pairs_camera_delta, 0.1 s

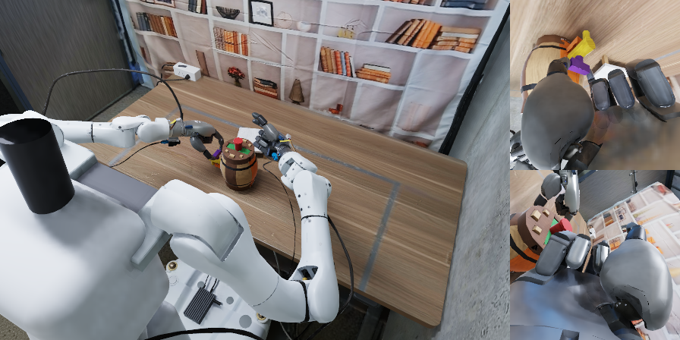R -2 -162 1074, -80 -59 13, -2 -19 -98, 48, tips -66 -135 233, -63 -195 232, -28 -136 138, -7 -141 132, 7 -152 120. L -146 -59 1239, 28 75 60, 45 -65 61, 35, tips -66 145 221, -67 192 221, -32 148 125, -15 158 120, 5 162 111. Camera 965, 0 -68 -73

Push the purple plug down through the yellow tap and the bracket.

R: position x=+0 y=+0 z=+0 rotation rx=-0.1 ry=+0.0 rz=+0.1 grip=+3 thumb thumb_x=+0 thumb_y=-1 thumb_z=+0 index index_x=+0 index_y=+0 index_z=+0 middle middle_x=+0 middle_y=+0 middle_z=+0 | L: position x=-1 y=+1 z=+0 rotation rx=+0.0 ry=+0.0 rz=+0.1 grip=-4 thumb thumb_x=+0 thumb_y=+0 thumb_z=+0 index index_x=+0 index_y=+0 index_z=+0 middle middle_x=+0 middle_y=+0 middle_z=+0 little little_x=+0 little_y=+0 little_z=+0
